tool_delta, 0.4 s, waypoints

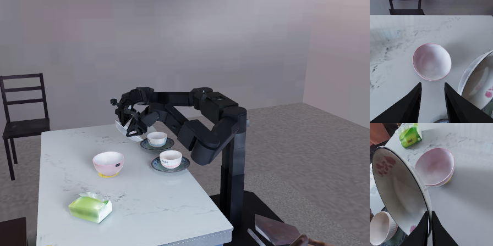R -322 646 1745, -12 64 -76, -80 39 46, 5. L -258 610 1541, -74 66 15, -3 -26 97, 33. Base. Camera 841, 0 34 94, 100 0 0

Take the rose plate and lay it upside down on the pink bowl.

R528494486492529489495 L509515485487525514501 B500500500
